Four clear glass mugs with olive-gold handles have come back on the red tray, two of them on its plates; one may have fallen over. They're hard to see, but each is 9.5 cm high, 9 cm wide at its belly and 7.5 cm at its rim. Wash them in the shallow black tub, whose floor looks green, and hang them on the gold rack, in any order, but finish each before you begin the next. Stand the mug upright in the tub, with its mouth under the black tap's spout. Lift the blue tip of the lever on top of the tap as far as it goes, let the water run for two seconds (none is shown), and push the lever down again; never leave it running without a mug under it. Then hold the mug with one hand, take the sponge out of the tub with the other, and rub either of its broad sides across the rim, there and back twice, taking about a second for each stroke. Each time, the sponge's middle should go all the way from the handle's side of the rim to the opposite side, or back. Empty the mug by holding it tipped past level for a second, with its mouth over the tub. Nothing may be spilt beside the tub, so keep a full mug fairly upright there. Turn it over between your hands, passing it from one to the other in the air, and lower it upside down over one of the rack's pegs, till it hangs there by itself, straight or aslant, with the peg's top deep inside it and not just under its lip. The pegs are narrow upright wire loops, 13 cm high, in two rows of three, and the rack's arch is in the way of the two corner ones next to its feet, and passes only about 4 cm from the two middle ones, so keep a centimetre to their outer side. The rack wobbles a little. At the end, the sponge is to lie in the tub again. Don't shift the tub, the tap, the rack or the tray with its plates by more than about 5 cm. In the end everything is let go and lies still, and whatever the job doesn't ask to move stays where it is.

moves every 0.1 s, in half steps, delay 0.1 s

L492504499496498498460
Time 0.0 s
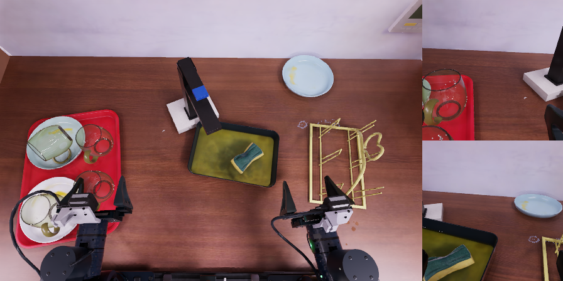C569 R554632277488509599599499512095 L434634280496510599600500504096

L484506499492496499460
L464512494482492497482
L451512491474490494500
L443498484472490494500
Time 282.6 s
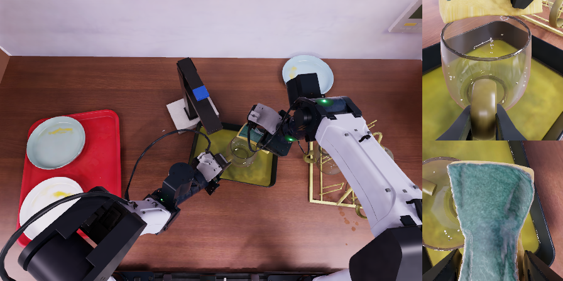C569 R536649309467593515549503587045 L512662297575535556560499420017

R512498507502498494490
R491498485
R470498462
R472498462
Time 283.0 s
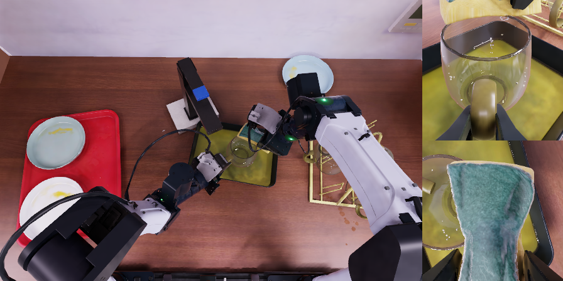C569 R536650309468593515548503588045 L512662297575535556560499420017

R454498443
R440502432
R437504426494498502490
R435504424494500502490
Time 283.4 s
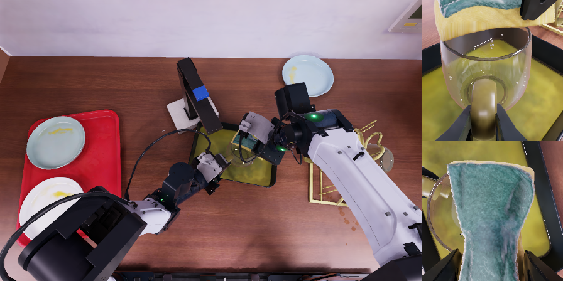C569 R530649303471594518548498588045 L512662297576535556559500419017

R439502424494502502490
R452502435492500503490
R469502456492502503490
R484502473
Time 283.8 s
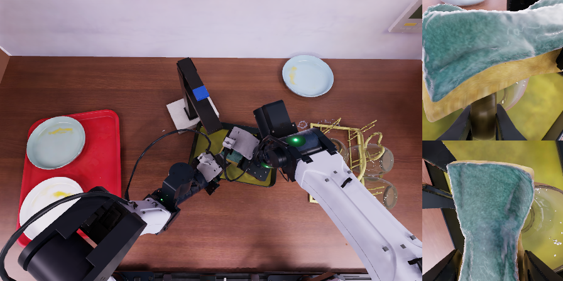C569 R522649294470594517547499588045 L512662297576535556559500419017

R491500481
R495498484
R516498507
R538496530
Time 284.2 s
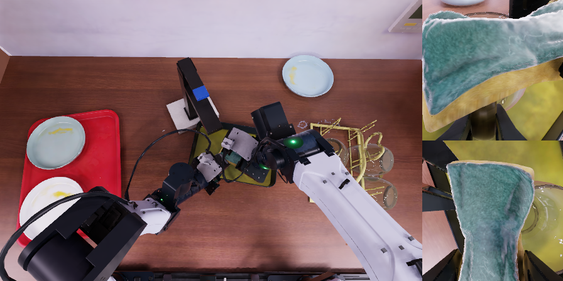C569 R521649293471594517549500587045 L512662297576535556559500419017

R534496530
R549498545
R553500549502496496490
R557498552502496494490
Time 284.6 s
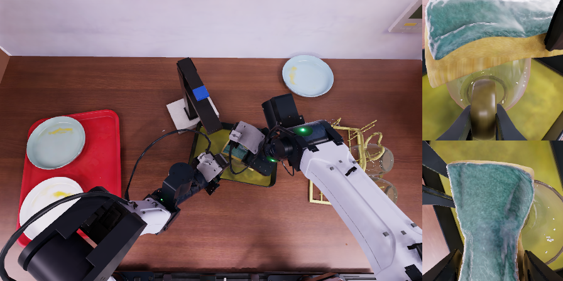C569 R525649298467593515549503587045 L512662297576535556559500420017

R547500541504496494490
R540500534504496494490
R538500530502496494490
R536500530
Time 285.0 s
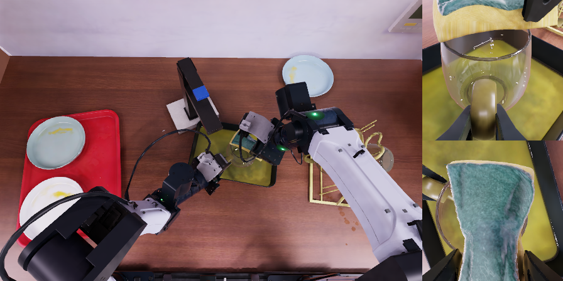C569 R531649304468593515548502588045 L512662297575535556559500420017

R532500526
R527498522
R525498520
R525498520
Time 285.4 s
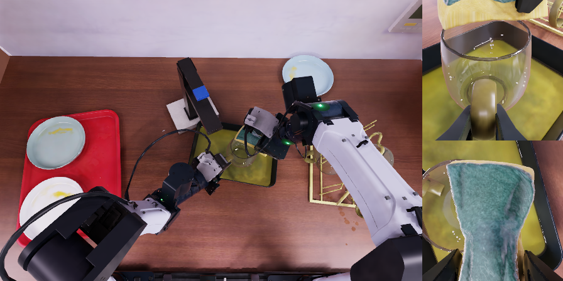C569 R534649307468594515548502588045 L512662297576535556559500420017

R525498520
R521498519
R519496515
R515496511
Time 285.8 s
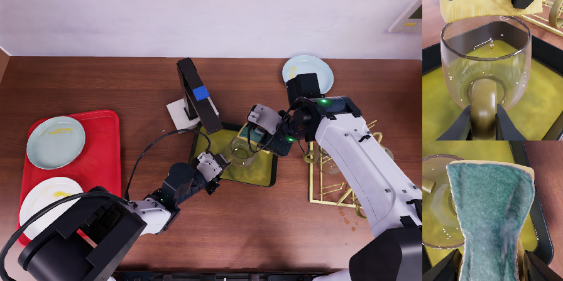C569 R536649309469594515548502588045 L512662297576535556559500420017

R513494509
R511494509
R511496509
R500500500500500500490
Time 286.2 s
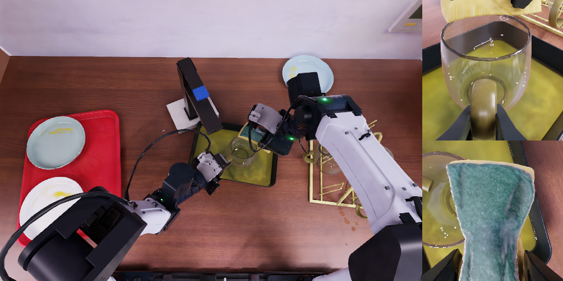C569 R537649310469594515548502588045 L512662297576535556559500420017

R500500500
hold
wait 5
R504486506
R511474509
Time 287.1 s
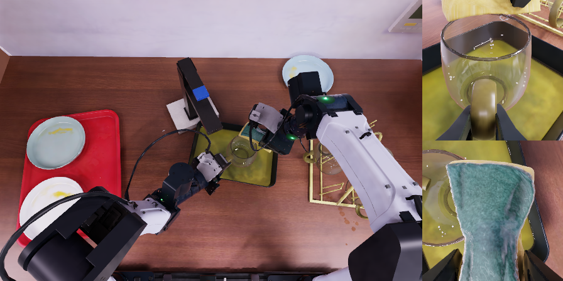C569 R537649310469594514548502588045 L512662297576535556559500420017

R519468519
R524466525
R515478519 L486496499
R505490510 L472492498
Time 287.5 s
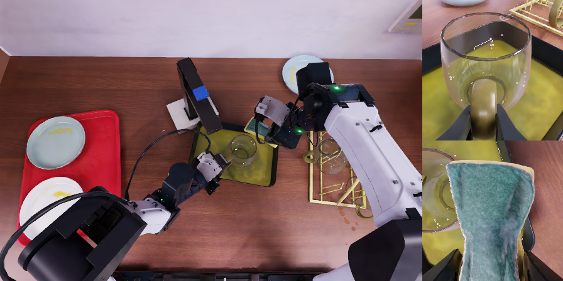C569 R541645312470594514549502587045 L512662297576535556559500420017

R494496502 L450480495
R494496500 L430468498
R494496500 L436462502
R490508493502492502490 L442450502508504497490
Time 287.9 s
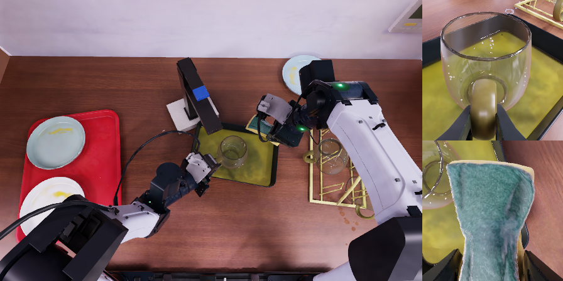C569 R542645313470594515549502587045 L503661296574538556561498421017

R485522487502488502490 L444438498510508495490
R483528479500486502490 L452436497510510495490
R476548467498480502490 L468440500512510495490
R467560460500474502490 L482452497512510495490
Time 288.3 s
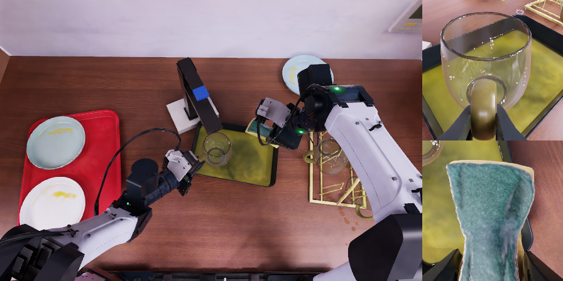C569 R542648312470594514545502589045 L492656296573538557563497422017

R463564452498470502490 L486462497510510495490
R463560452498470504490 L492472497508508496490
R468552462502474504490 L498476498506508498490
R470548466500476504490 L502482498506506498490
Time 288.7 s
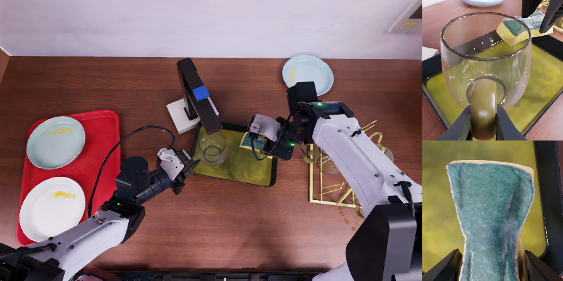C569 R539659307469595509534502594045 L490652296574537556561498421017

R474536470500482504490 L502480502506506498490
R479532479500486504490 L500478504508504497490
R483534481498492502490 L502478504508504497490
R483534483496494502490 L502480504508504497490
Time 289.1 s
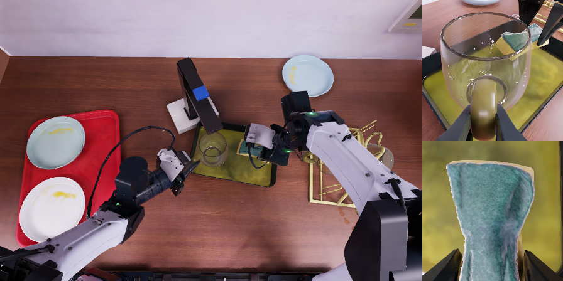C569 R537664305468594508527501596045 L490652296575537555560498420017

R485534481496494502490 L502486504
R487532481496494502490 L500490504
R487530481496496502490 L502490504
R487530483496496502490 L502492506
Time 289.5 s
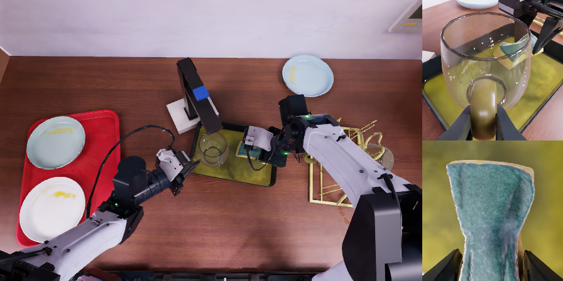C569 R537668304468594508526501597045 L490651295576536554559499419017

R487530483 L502492506
R487524483 L500494504
R487518483 L500496504
R487512485498496504531 L500496504
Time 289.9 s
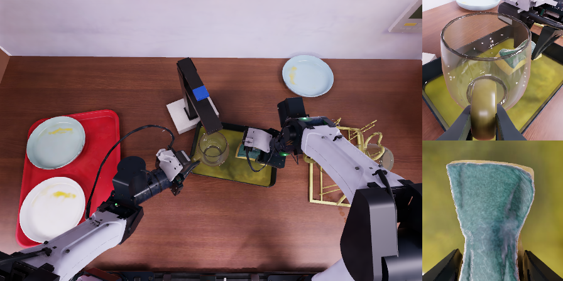C569 R537670304468594507526501597045 L490650295576535555558499419017

R487512485498496504531 L500496504
R487512483496496502524 L500496504
R487510483
R489508487
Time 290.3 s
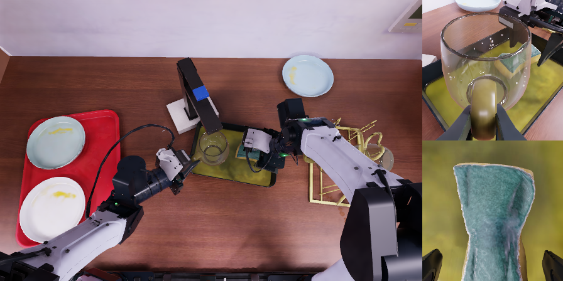C569 R536671304467594507525502597074 L490650296576534555559500419017

R491506491
R496502496
hold
hold
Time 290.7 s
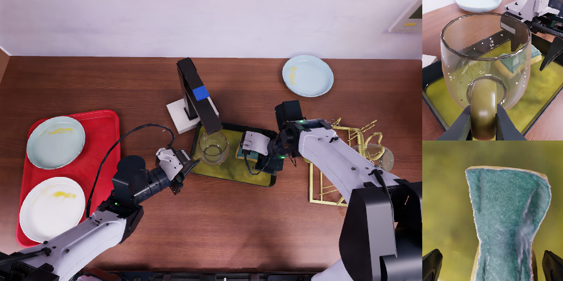C569 R535672302467594506524503597074 L490650296576534555559500419017

hold
R504484500 L502500500494498498490
R508470497 L504498500488498499490
R516442497506502502500 L508494499476498496490
R524414500514502503500 L512488499469498492490
R521412511518502503500 L514486499475498492490
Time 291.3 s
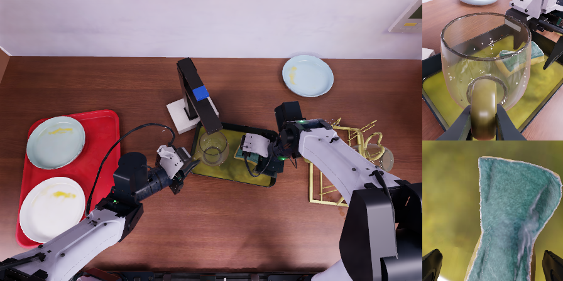C569 R535672300467594502524506597074 L490650296576539553559495419017

R526412504530504504500 L516484495469498488490
R530418494536504504500 L515486491459498489490
R526418474544506505522 L517484487451498485490
R518420469551506507522 L519476485451498483490
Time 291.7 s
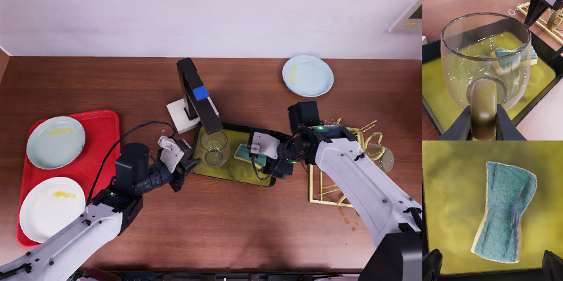C569 R538659298465592516524493597080 L491649296575547546560477424017

R501430456549506507511 L519472483451498483490
R491436448547508507500 L519474481451498483490
R478440443547510507500 L519474481451498481490
R468444440545510507500 L517474479449496481490
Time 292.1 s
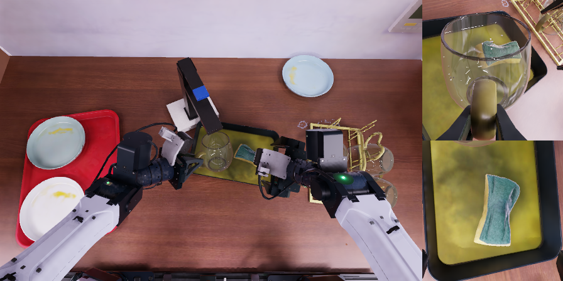C569 R538650292462584539526469592095 L492647294577553536560458432017

R482462463528512504500 L513482483461498484490
R484468467528516504500 L511486483461498486490
R478470463534518504500 L511488481453498487490
R475468453542518505500 L511490479445498485490
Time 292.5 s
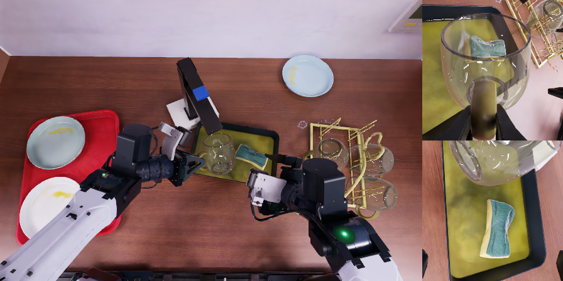C569 R530643282457570557526449582095 L494642292579555526559441445017

R482464461547522507500 L513490481443498484490
R496476474542524505500 L513498481441498482490
R505484482540526505500 L515500481439498482490
R518488497532528504500 L515500481437500482490
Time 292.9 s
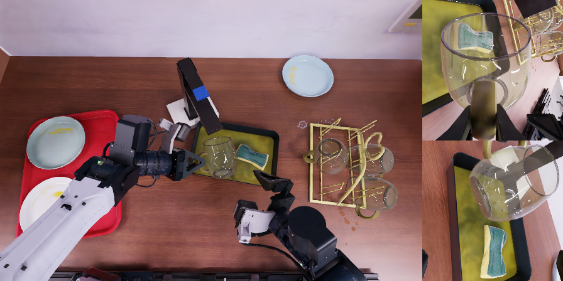C569 R522639273453551572527430567095 L494639290582555514556426463017

R524492502522526503500 L515500481437500482490
R529488510514524503500 L515500483437500482490
R525488510508520503500 L517500483437500480490
R521486511506516504500 L517502487437500480490
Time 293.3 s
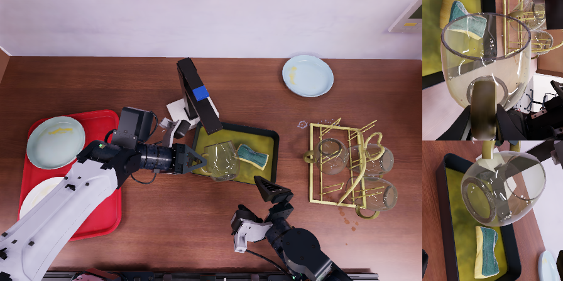C569 R522639271457543579530424557095 L495638289585553501553416485017

R517488509504514504500 L517502487435498480490
R515488509504512504500 L519506491435498480490
R512488507504512506500 L522506493433500480490
R510490507504508504500 L524512496430500478490
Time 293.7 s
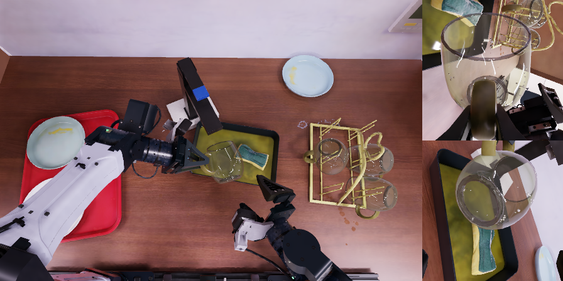C569 R523639272459541581532423555095 L497638289588547490548413509017

R506494504502506502500 L524514500432500478490
R504498502 L518510497449498481490
L518508495455498483490
L518506495459500485490
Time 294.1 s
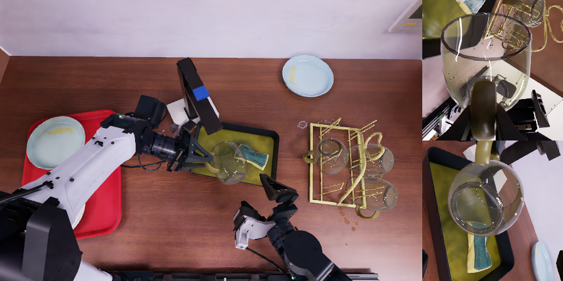C569 R524638273462540583535423553095 L500640291590539481543415529017

L518512499457500485490
L518518497459500487490
L515514491463500488490
L515512489465502488490
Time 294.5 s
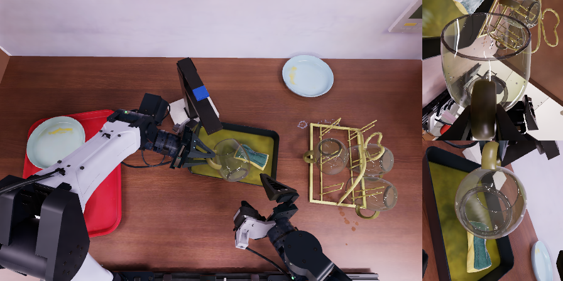C569 R524638273462540584535423553095 L501641293591534478540417538017

L517512491463502488490
L515512491467502488490
L511512487471500490490
L511508485475502490490
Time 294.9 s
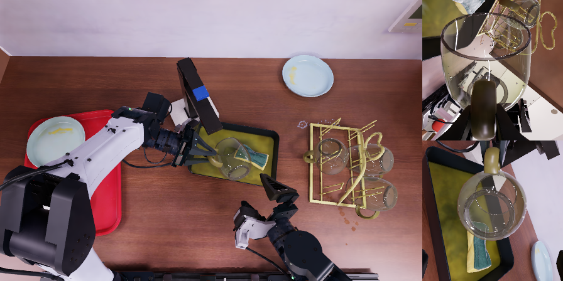C569 R524638273462540584535423553095 L502642294592532477539419543017

L509506483475502492490
L509508483477502491490
L509508483477502491490
L509508485481502491490
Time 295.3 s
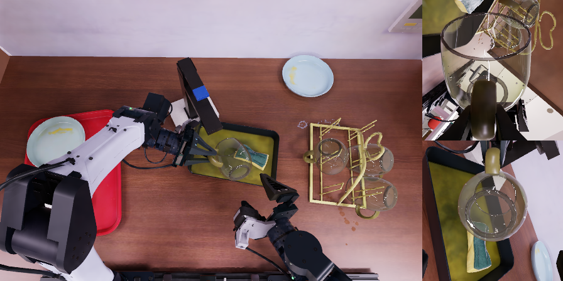C569 R524638273462540584535423553095 L502642294592530476538420546017

L507504488486502495490
L505500490492500497490
L502500494
L500502494
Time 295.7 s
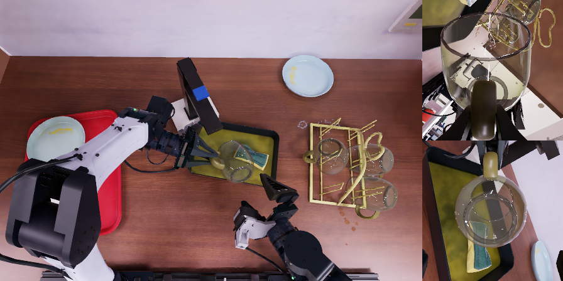C569 R524638273462540584535423553095 L503642293593525473536422551017

L498504494
L498502496
hold
hold
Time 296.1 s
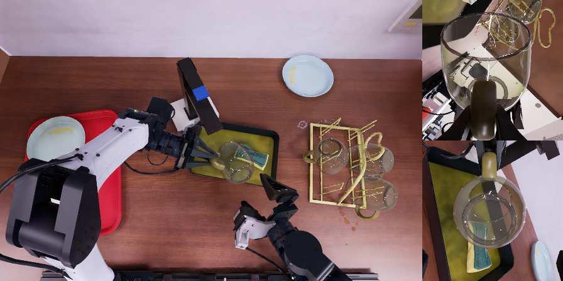C569 R524638273462540584535423553095 L503643293593525473536423553017

hold
hold
hold
R493506514500498502500
R486514529
